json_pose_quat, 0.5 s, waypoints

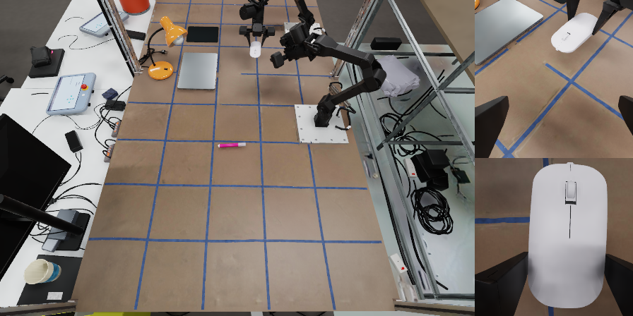R 338 -40 165, -1 25 -97, 100 -5 -3, 54. L 244 159 257, 49 -59 -64, -77 -64 0, 86. Camera 447 1143 1029, -1 -48 -88, -100 -1 2
{"right": {"position": [0.338, -0.040, 0.165], "rotation": [0.097, -0.721, -0.681, -0.083], "gripper": 0.054}, "left": {"position": [0.244, 0.159, 0.257], "rotation": [0.180, 0.821, -0.383, 0.384], "gripper": 0.086}}

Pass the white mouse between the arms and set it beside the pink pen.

{"right": {"position": [0.268, -0.026, 0.171], "rotation": [0.139, -0.541, -0.826, -0.075], "gripper": 0.014}, "left": {"position": [0.223, 0.072, 0.217], "rotation": [0.235, 0.759, -0.491, 0.356]}}
